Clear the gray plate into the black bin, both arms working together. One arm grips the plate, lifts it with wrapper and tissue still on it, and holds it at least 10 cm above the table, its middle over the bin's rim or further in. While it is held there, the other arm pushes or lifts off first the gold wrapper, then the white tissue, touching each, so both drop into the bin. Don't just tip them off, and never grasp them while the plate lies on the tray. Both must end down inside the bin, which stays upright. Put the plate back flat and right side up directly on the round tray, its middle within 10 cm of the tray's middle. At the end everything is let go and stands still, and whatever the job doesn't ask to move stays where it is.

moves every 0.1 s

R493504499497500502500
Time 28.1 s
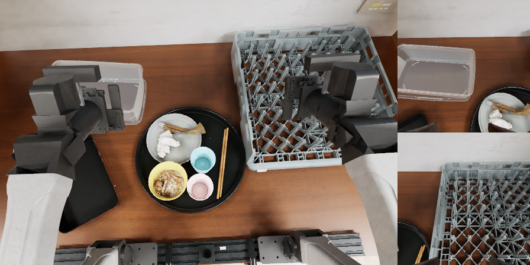C570 R563636322495565576600498508073 L444637313499565576600499502074

R486508497494500504500
R475516495488501507491
R465526491482501510491
R472527490482502508500
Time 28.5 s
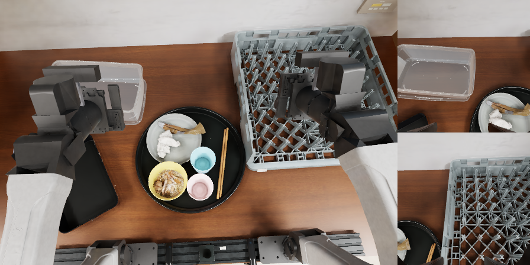C570 R557637323491568573600503509059 L444637313499565576600499502074

R472530486480503509496
R470529485479504509491
R473523487482503508500
R468526486481502510496
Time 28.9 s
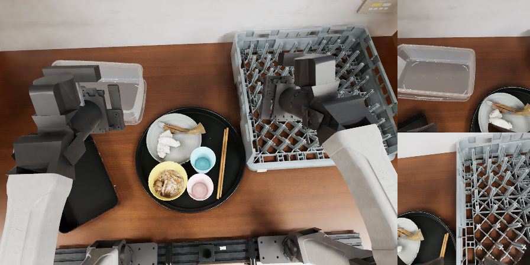C570 R547644321487578561599513506054 L444637313499565576600499502074

R467528484479502511491
R471523486482502509500
R467525486480502510496
R465525485479502511491
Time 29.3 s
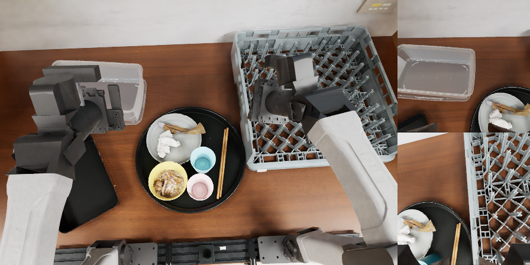C570 R539651319480585549598522502040 L444637313499565576600499502074

R470521487482502509500
R467524485481502510496
R465525483479502510491
R470520486482502509500
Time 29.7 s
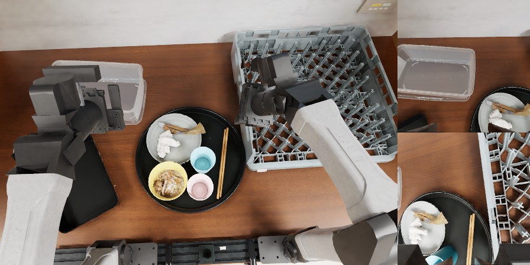C570 R529657317473589536595530497034 L444637313499565576600499502074

R467523486481502509496
R465524485480502510492
R469521487482502509500
R470526489485501508500
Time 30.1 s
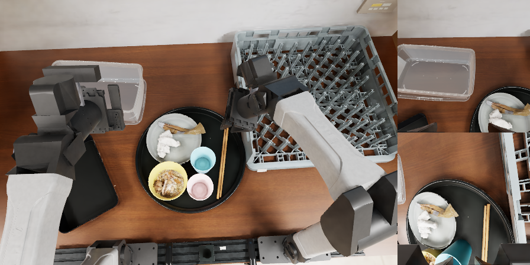C570 R520663315466591523592537491030 L444637313499565576600499502074

R474527492488501506494
R475528495490501505500
R478530495491501504500
R484527494492501503500
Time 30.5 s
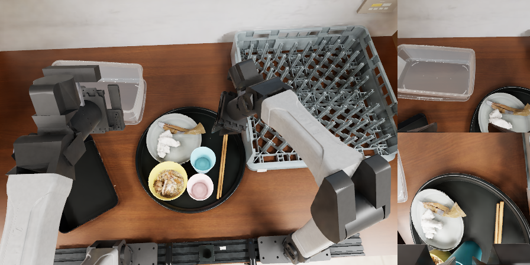C570 R513669315461591517591541488023 L444637313499565576600499502074

R488525494493501502500
R491523494494501501500
R492524493494501501500
R494524492494500500500
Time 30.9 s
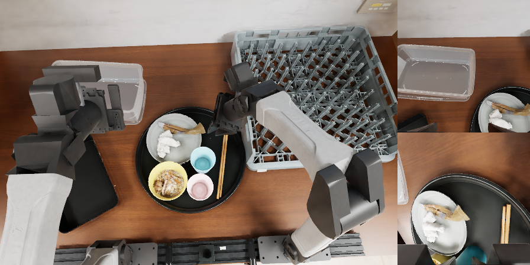C570 R511671316460590517590542487023 L444637313499565576600499502074

R494523492494500500500
R494523492494500500500
R495523492494500499500
R496521491494500499500
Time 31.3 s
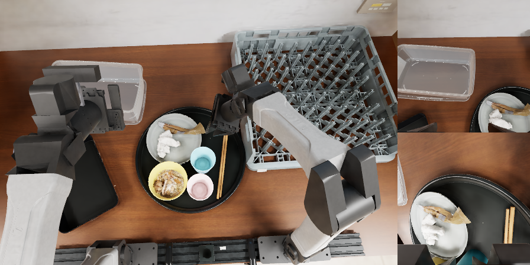C570 R509674316459590517589543487023 L444637313499565576600499502074

R498519490494500499500
R499516490494500499500
R500516490494500499500
R500515490494500499500
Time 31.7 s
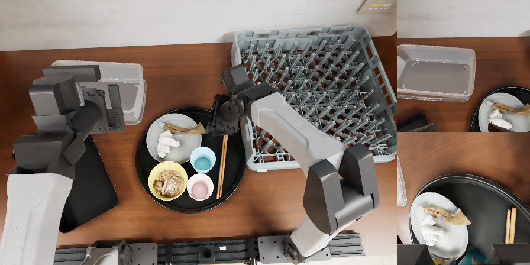C570 R509675316459590517589543487023 L444637313499565576600499502074

R500515489494500499500
R500514490494500499500
R500509493496500499500
R500503497
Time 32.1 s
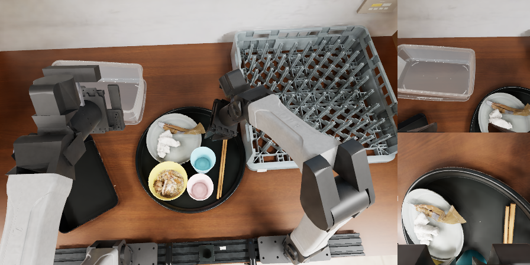C570 R509679314460591513590541485023 L444637313499565576600499502074

hold
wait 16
R496508500501499501500
R492518499502499501500
R486530500503498502500
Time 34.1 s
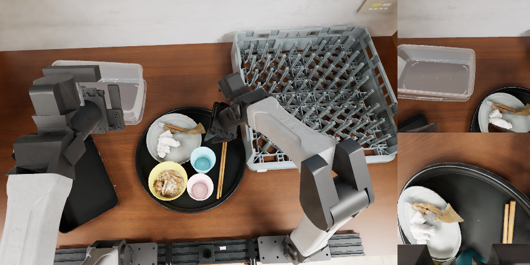C570 R509682312461591511590541485023 L444637313499565576600499502074

R481537503504498502500
R482534510504499502500
R484531513503500502500
R489522514503501501500
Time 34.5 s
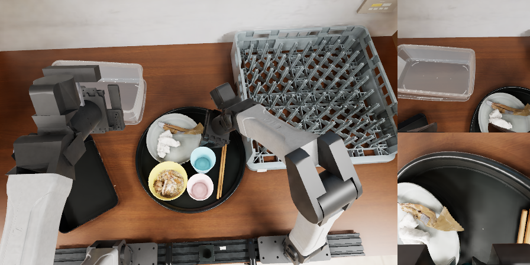C570 R504691312459591511590542488023 L444637313499565576600499502074

R491517512503502501500
R493513509503501501492
R496511507502501500492
R498511506501501499495
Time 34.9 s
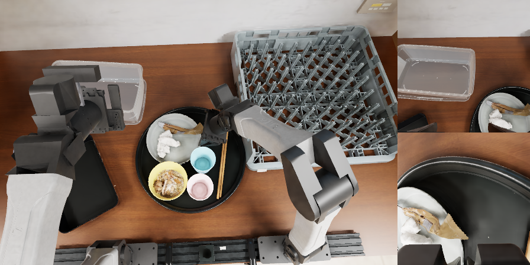C570 R502692313458590514589544489013 L444637313499565576600499502074

R499511505500501499506
R499511504
R499510504
R500508504
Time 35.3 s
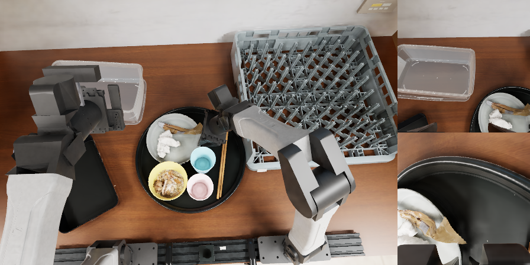C570 R502694313458590513589543488014 L444637313499565576600499502074

R500504504
R500500504
R500499503501500500493
R500499502501500500493
